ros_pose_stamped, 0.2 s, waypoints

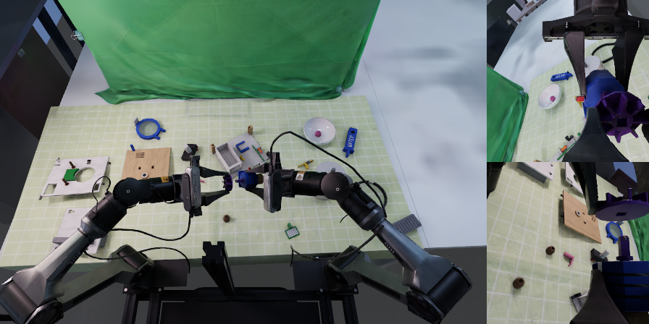R 177 -30 284, 28 83 -48, 83 4 56, 40. L 157 40 306, 28 -89 -35, -81 -3 -59, 40. Camera -136 -10 934, 49 0 -87, 1 -100 0
right_pose: {position: {x: 0.1771, y: -0.0298, z: 0.2835}, orientation: {x: -0.488, y: -0.710, z: -0.489, w: 0.137}}
right_gripper: {position: 0.0398}
left_pose: {position: {x: 0.1575, y: 0.0396, z: 0.3056}, orientation: {x: 0.465, y: -0.678, z: 0.545, w: 0.164}}
left_gripper: {position: 0.0400}

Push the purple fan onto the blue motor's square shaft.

right_pose: {position: {x: 0.1771, y: -0.0298, z: 0.2836}, orientation: {x: -0.488, y: -0.710, z: -0.489, w: 0.137}}
right_gripper: {position: 0.0278}
left_pose: {position: {x: 0.1597, y: 0.0346, z: 0.3082}, orientation: {x: 0.467, y: -0.674, z: 0.547, w: 0.168}}
left_gripper: {position: 0.0289}
